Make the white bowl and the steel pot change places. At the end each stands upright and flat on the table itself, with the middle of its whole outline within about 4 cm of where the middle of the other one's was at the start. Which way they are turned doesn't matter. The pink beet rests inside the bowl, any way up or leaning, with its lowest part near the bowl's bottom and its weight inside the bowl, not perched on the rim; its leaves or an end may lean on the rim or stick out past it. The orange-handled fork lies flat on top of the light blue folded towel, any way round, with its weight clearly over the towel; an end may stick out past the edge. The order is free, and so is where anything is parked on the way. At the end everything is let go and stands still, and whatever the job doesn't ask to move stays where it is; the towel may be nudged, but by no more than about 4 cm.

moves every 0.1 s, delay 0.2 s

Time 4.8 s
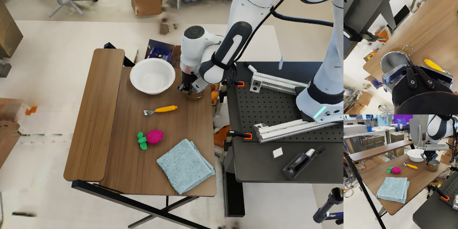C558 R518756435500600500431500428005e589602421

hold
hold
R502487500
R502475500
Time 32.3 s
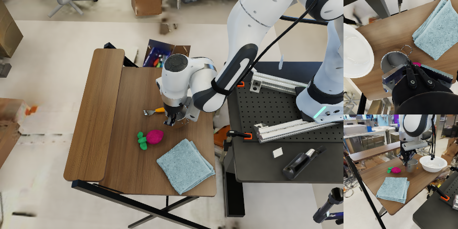C558 R500747391498600500469500405006e588603406

R509488500
R506490500
R504494499
R502498498
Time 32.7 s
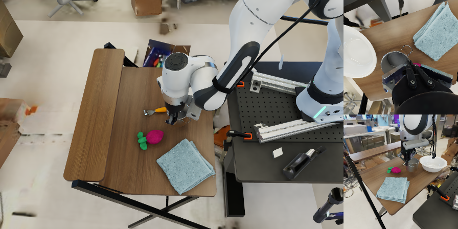C558 R502744392500600501469501405006e589601407

R501501498
R500503498
R499503499
R497502500
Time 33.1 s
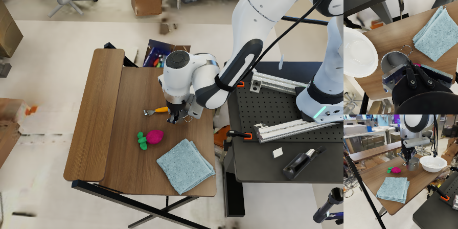C558 R504743392500600501469501405006e590600407

R497502500
R497502500
R497502500
R497502500
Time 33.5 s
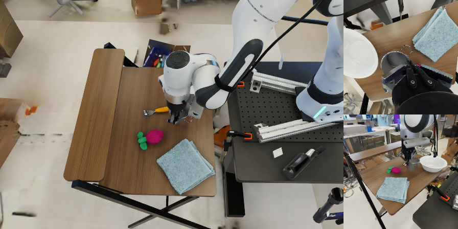C558 R503743392500600500468500405005e591600407

R497502500
R496490502
R495478504
R487467519499498500495
R483458534
R474464554500496499495
R469475567500495499495
R465488574500495499495
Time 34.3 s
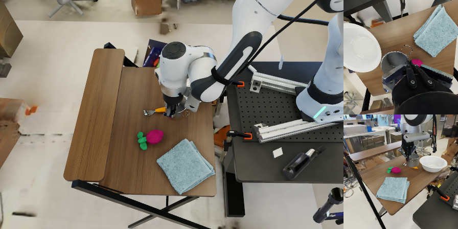C558 R497733402499600500470500405005e591599411

R462498576500495499495
R459505575500495499495
R457509573500495499495
R458518566501495499495
